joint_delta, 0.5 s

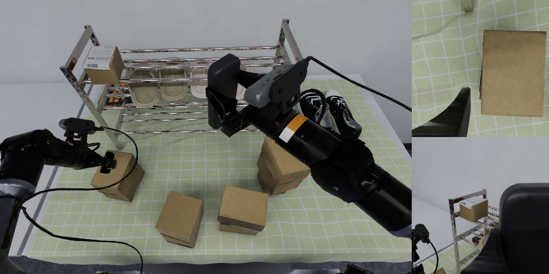R joints 44 70 -73 -4 6 4, 298 -19 484, 73 68 1, 68 -73 -1, 62. L joints 10 74 -65 -7 62 23, 299 335 210, 37 -2 -93, -17 -98 -4, 99. Camera -5 7 749, 58 3 -82, 0 -100 -3

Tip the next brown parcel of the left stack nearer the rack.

R500500500500500500459 L508517489485545515501
